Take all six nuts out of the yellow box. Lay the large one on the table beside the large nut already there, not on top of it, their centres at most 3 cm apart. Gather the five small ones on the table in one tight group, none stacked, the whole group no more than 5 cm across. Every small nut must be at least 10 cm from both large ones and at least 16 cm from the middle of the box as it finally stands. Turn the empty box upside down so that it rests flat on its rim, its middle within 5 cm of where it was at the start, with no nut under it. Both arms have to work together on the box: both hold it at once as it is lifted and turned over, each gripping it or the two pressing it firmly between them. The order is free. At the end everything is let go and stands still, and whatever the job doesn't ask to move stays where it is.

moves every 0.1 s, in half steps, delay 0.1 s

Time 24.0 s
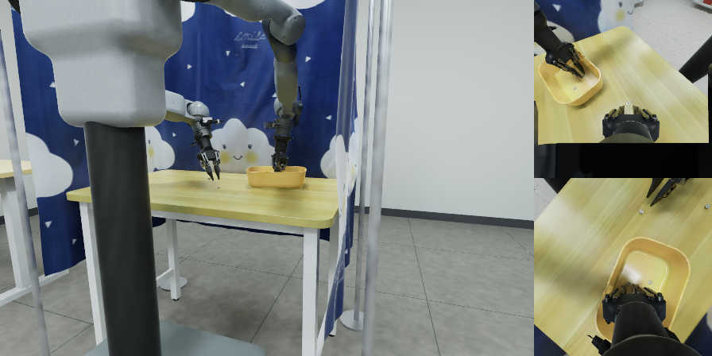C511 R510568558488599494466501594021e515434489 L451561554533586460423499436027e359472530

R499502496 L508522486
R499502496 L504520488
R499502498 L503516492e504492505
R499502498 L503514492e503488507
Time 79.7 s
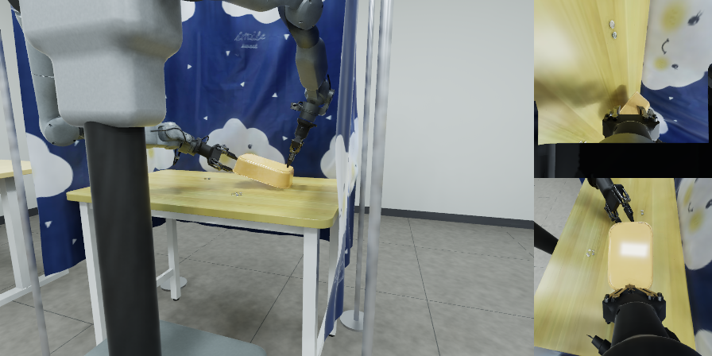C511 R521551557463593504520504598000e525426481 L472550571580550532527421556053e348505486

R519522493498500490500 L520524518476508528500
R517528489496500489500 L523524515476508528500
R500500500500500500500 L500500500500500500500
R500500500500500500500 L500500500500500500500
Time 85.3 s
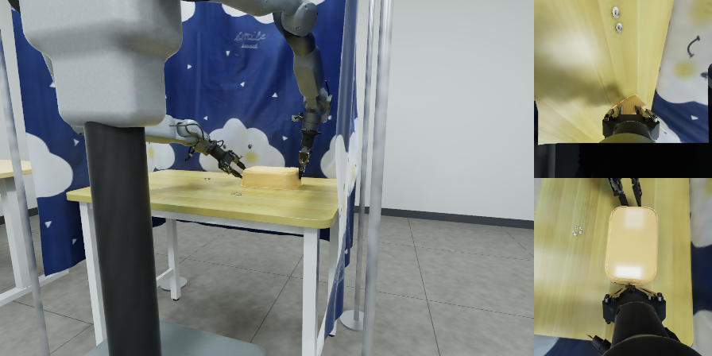C511 R533562556480598503523502597000e522430483 L479560577572565525534436569041e356499503

R475500507 L513494489
R475500507 L513494489
R475500507 L513494489
R475500507 L513494489
R475500507 L513494489
R475500507 L513494489
R475500507 L513494489
R475500507 L513494489
R475500507 L513494489
R475500507 L513494489
R490498502502498506524 L503498492
R505498496502498506524 L492500497
R509482496501500502519 L477486502
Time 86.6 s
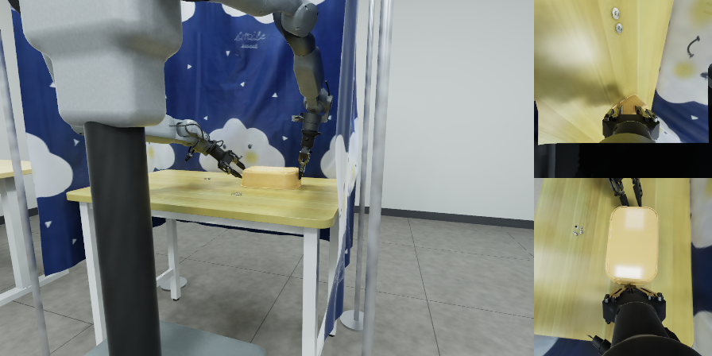C511 R533562556479598503522501597011e523430483 L479560577572565524534436569041e355498503

R510468498499502496506 L465472509
R508450499497500493500 L461450517
R504442499497500493500 L467438515
R500442500497500493500 L479438512
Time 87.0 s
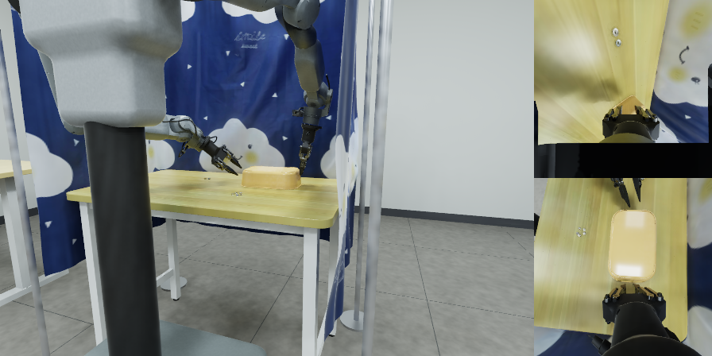C511 R534555555482598502523502597023e524425482 L472554578572565523535437569041e350498503

R500444500497500493500 L486442509e493502492
R498452501 L491448505e501506491
R496460501499500496500 L497452503
R500468500498500494500 L499460503
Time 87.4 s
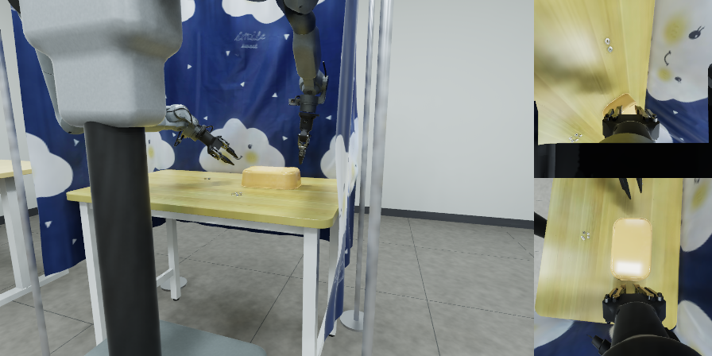C511 R534544555487599501523502597023e524415481 L468543579572565523535437569041e347497502

R497470499 L497464503
R496482501 L500474504
R500494500 L501486504e509506495
L501494504e509506495
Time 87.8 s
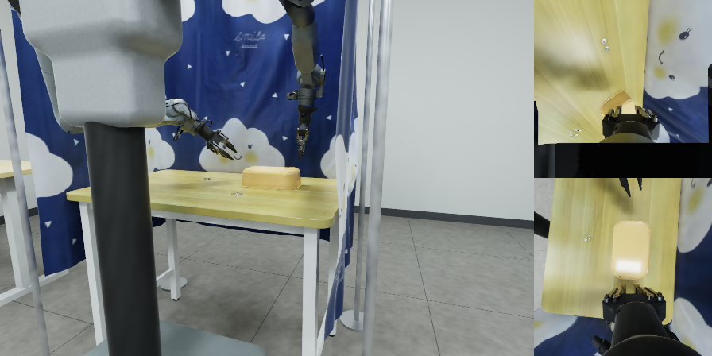C511 R534540556489599500523502597023e523411481 L468539580572565524535436569041e346497503

L503496501
hold
hold
hold
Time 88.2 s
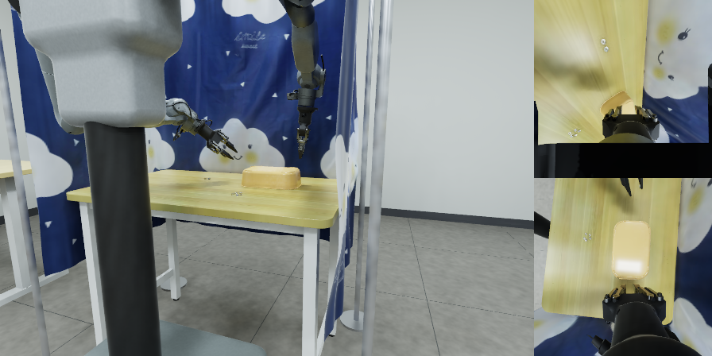C511 R534540556489599500523503597023e523411481 L468539580572565524535436569041e347497502

hold
hold
hold
hold
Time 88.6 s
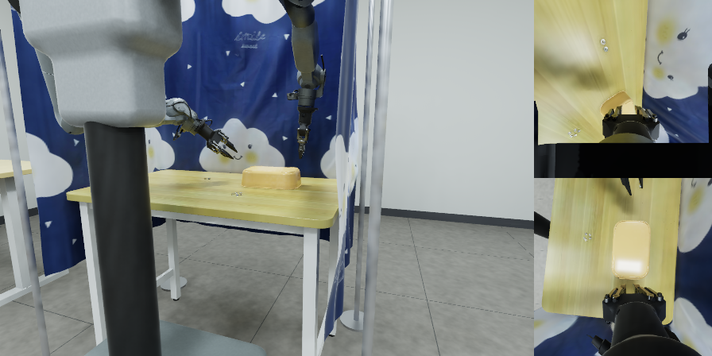C511 R534541556489599500523503597023e523411481 L468539580573565524534436569041e347497502

hold
hold
hold
hold
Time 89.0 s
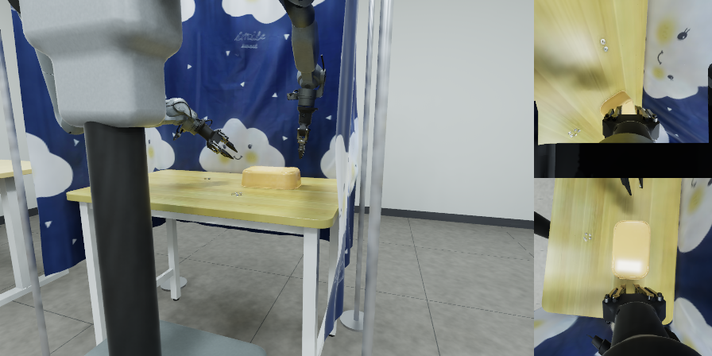C511 R534541556489599500523503597023e523411481 L468539580573565524534436569041e347497502

hold
hold
hold
hold
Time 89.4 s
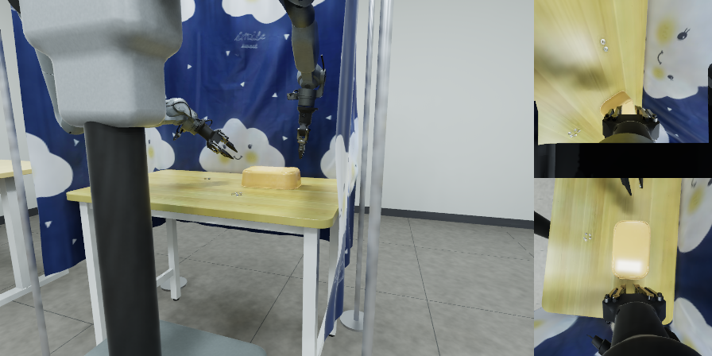C511 R534541556489599500523503597023e523411481 L468539580573565524534436569041e347497502

done
